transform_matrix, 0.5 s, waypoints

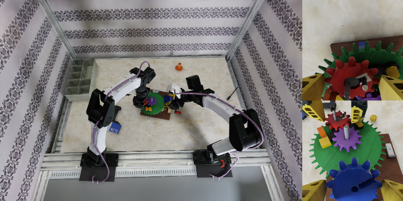R 298 -82 140, 24 75 -61, 95 -31 -1, 60. L 310 68 100, 0 -2 -100, 93 -36 0, 60. Camera -177 22 957, 50 0 -87, -2 -100 -1
right matrix: 0.196 0.951 0.239 0.298 0.582 -0.309 0.752 -0.082 0.789 -0.008 -0.614 0.140; gripper: 0.060
left matrix: 0.360 0.933 -0.003 0.310 0.933 -0.360 -0.020 0.068 -0.019 0.004 -1.000 0.100; gripper: 0.060

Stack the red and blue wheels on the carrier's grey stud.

right matrix: 0.193 0.951 0.241 0.298 0.584 -0.309 0.751 -0.082 0.789 -0.004 -0.615 0.140; gripper: 0.047
left matrix: 0.366 0.931 0.002 0.308 0.931 -0.365 -0.019 0.070 -0.017 0.009 -1.000 0.110; gripper: 0.075
